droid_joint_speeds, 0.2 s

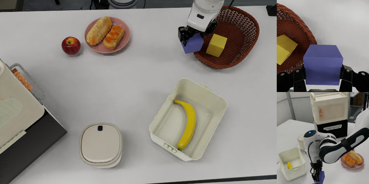R joints 5 11 27 -109 -5 117 17, 509 301 127, -3 0 -100, 30 -95 -1, 60. Camera 1068 88 858, -42 1 -91, -2 100 2

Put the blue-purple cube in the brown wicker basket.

[0.16, 0.02, 0.09, 0.01, -0.02, 0.00, 0.23, 0.78]
